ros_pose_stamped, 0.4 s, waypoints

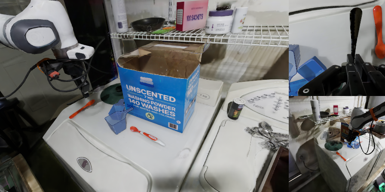R 421 57 136, 8 4 -100, 15 99 5, 5. Camera 189 -485 453, 63 55 -55, 62 -78 -8
pose: {position: {x: 0.4215, y: 0.0567, z: 0.1364}, orientation: {x: 0.078, y: 0.996, z: 0.024, w: 0.036}}
gripper: {position: 0.0053}

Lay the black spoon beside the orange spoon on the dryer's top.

pose: {position: {x: 0.4305, y: 0.1861, z: 0.1193}, orientation: {x: 0.003, y: 0.999, z: 0.026, w: 0.033}}
gripper: {position: 0.0002}
